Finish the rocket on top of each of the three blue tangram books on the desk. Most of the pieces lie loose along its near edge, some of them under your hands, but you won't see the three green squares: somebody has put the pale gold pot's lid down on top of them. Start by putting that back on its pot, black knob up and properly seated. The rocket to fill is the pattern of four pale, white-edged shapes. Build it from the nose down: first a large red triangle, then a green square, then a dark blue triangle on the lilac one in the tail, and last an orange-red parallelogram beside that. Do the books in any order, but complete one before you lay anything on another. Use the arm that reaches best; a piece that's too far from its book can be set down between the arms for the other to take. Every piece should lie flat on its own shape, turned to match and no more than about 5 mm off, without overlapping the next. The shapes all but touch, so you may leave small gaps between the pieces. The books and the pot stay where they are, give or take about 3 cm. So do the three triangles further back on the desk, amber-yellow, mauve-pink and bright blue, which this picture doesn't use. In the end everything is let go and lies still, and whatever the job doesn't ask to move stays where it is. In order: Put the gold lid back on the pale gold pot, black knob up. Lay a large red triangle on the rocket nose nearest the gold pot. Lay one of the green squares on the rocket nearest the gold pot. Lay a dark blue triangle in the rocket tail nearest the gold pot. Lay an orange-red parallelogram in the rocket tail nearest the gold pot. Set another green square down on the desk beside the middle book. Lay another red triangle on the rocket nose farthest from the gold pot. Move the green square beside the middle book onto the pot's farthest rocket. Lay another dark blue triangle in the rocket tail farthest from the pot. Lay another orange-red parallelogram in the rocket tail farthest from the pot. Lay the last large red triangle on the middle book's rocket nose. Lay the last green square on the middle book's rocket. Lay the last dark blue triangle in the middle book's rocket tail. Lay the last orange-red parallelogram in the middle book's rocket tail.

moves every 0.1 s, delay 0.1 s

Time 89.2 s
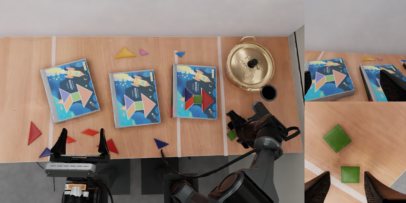C578 R587710261498600499559501419047 L463675261503520598600490499100

R499501498
hold
hold
hold
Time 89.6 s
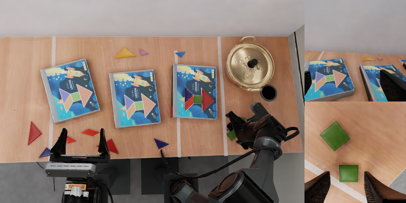C578 R587710260498600499559500420047 L463675261503520598600490499100

R500503499
R500506499
R500507499
R500506499
R500505499
R501504500
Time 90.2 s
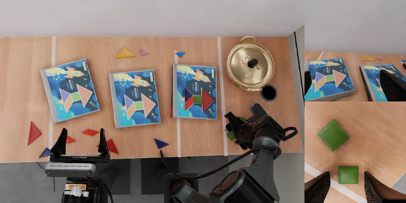C578 R586712260498600498559500419047 L463675261503520598600490499100

R501504500
R501504500
R500502500
hold
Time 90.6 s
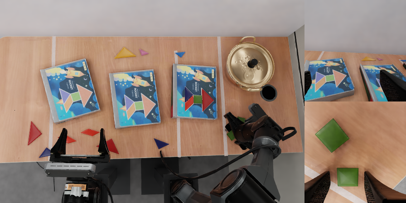C578 R586713260498600499559500420047 L463675261503520598600490499100

hold
hold
R500501500500499500473
R500501500500499500473
R500501499500500500486
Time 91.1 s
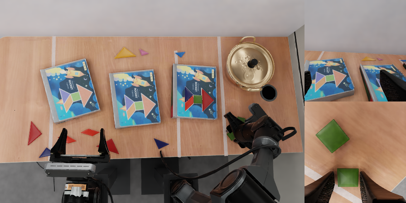C578 R587713260499600499560500420029 L463675261503520598600490499100

R500501499500500500493
R500501499500500500493
R500501499500500500493
R499496499
R499491499
R493488499
R487485499
R469487498500498500490
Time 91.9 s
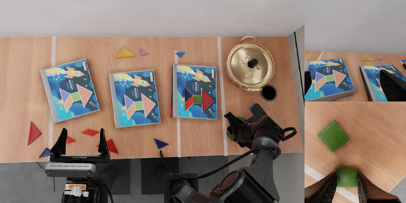C578 R586712260499600500560500420029 L463675261503520598600490499100

R454491498499496501490
R436494498499491501490
R425495498500488500490
R417495497500483500490
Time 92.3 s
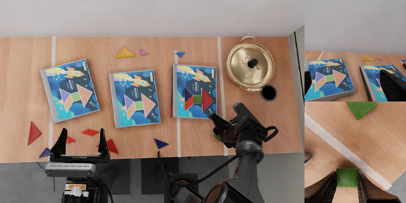C578 R567710259499600498568499427028 L463675261503520598600490499100

R416495498501479500490
R416495498501475500490
R415495498501473500490
R414496497501473501490
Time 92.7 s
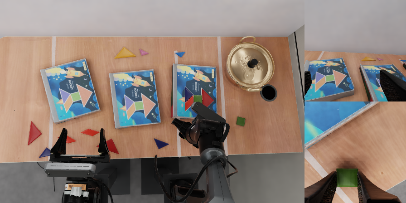C578 R539710258501600498587498451028 L463675261503520598600490499100

R413496496501474501490
R417496497501479501490
R421495499500484501490
R435495500500490501490
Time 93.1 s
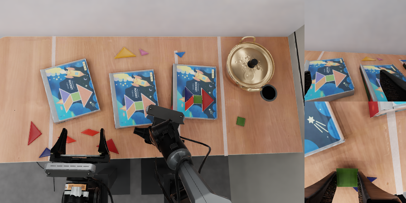C578 R513710257502600499598498479028 L463675261503520598600490499100

R448496499500494502490
R468500498
R480504498
R489505499
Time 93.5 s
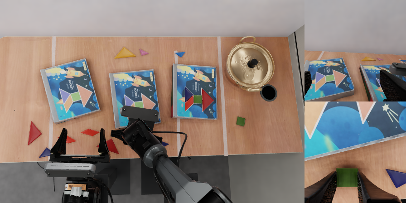C578 R501711256502600498599498486028 L463675261503520598600490499100

R491504501
R493501502
R494499501
R495498500
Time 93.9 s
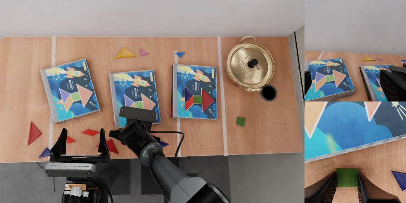C578 R500713257502600499599498486028 L463675261503520598600490499100

R495498499
R495498499
R496498500
R497498500
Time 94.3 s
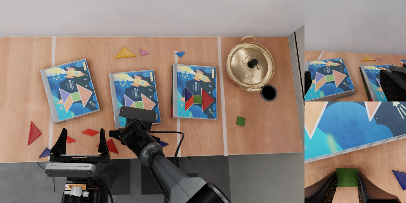C578 R500713256502600498599498485028 L463675261503520598600490499100

R497498501
R498498501
R499499501
hold
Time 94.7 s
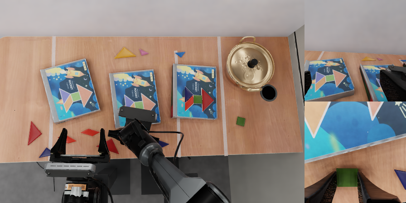C578 R499713257501600499599499484028 L463675261503520598600490499100

hold
R500500500500499499514
R500500500500499499512
R500500500500500500508
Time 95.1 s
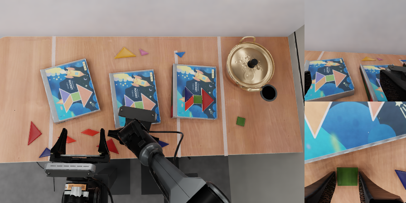C578 R499712257501600499599499485039 L463675261503520598600490499100

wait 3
R502496499 L500500500498500501500
R501492499 L500501501496501502500
R501488500 L500503504487502508500
R501485500 L499504506479504514500
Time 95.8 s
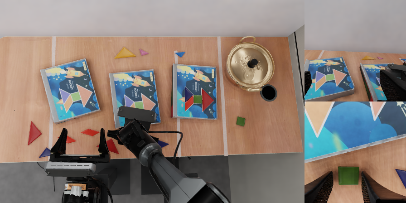C578 R499711257501600499599499485039 L463675262503525597600492499100

R506471501500502500500 L488507511467503519491
R512458502500505500500 L478511514459502523491
R527456504500512500500 L458517515452499520487
R540460505500519499500 L443522513449496517491
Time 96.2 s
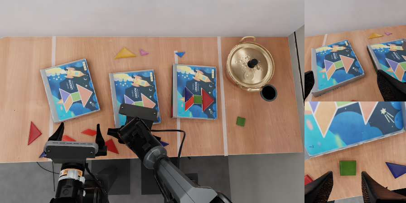C578 R501700258500600499598500480039 L456678266493563578599515497087

R558475507499530499500 L434529506449497507487
R570487509499537499500 L430534500449496500491
R580495510500545499500 L427540488453497493487
R585499508499549499500 L429543480457496487490
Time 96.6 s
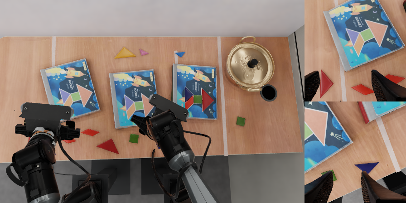C578 R522694262500600500582500443039 L433688268487595530599515494071

R587500507499551500500 L444545475468497487490
R587500507499550500500 L458543475477497488495
R586500508499547500500 L478537482487498492500
R585500511499544499500 L490530489493500496500
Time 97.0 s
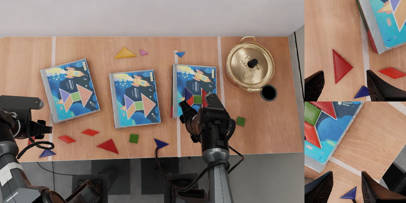C578 R551694265499600499537500407039 L417703261500600500600500497062

R585500512499539499505 L497519495
R586500511499536499505 L499513497
R580500509499529499500 L501508497
R572500507499524500500 L501505497
